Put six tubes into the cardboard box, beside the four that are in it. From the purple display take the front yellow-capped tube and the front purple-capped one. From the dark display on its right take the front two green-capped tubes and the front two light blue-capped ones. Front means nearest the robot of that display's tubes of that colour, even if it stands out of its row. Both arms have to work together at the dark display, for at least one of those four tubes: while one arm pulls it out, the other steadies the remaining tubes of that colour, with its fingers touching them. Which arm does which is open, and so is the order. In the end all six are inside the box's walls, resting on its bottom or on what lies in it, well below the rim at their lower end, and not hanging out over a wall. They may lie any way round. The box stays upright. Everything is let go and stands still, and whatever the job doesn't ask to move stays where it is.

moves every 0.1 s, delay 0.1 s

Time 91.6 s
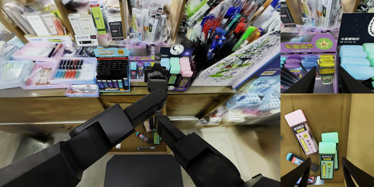C560 R526699307499599514600501499057e561607247 L518619360503538592600500497040e458596274

R501474498 L500500500500500500491
R504474498 L500500500501500500491
R505474500504500500500 L500500500500500500491
R503473501504500500500 L500501500500500500491e497497505
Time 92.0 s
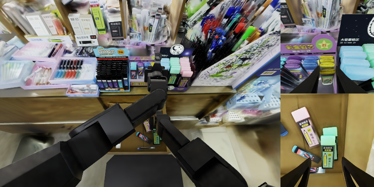C560 R526689306499599515600501499057e564608242 L518618360503538593600501497029e458595274

R504474499504499500500 L500496500500500500495
R506474500506499500500 L500494500499501501495
R509474500507500500500 L500481500501500499495
R509475499507500500500 L500470500502500499505
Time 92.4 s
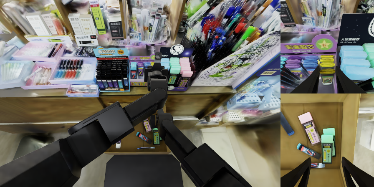C560 R527679305499598521600501499057e568608236 L517618359502541591600501497029e456594276

R509474500507500500500 L502458503503501499500
R509474501507500500500 L505449505504501498500
R510474501508500500500 L506452494505502498500
R510474501508499500500 L506460482504502498500
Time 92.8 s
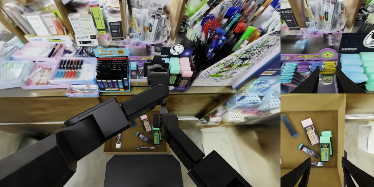C560 R530670306499595530600501499057e573608231 L517605358501541591600502498029e454591280

R510474499507499500500 L504476471501502498500
R511474500507500500500 L505482469500502497500
R510474500508500500500 L504488466499502497500
R510474500508500499500 L503493464498502498500
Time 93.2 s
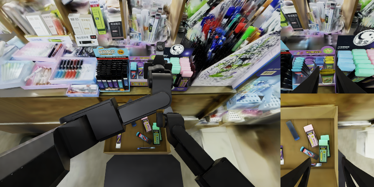C560 R533660306499592539600501500057e578607226 L516599347501542591600502498029e451590281

R510475499507500499500 L499498464497502498500
R509474500507500500500 L495503463495502498500e491515479
R508474501508500500500 L488506465494501498500e487518473
R508474502508501500500 L484509467493499496500
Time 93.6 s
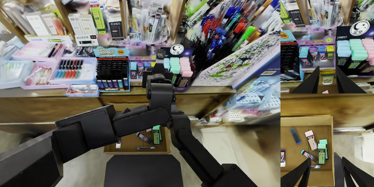C560 R535650306499588548600501500057e581606223 L514601333502549587600502497029e447593277

R507475504508501499500 L480505473495499498500
R507474506509501499500 L480506475494500498500
R506474507509501500500 L480512476493500497500e482514468
R505475506509502499500 L480515478493500497500e482515465
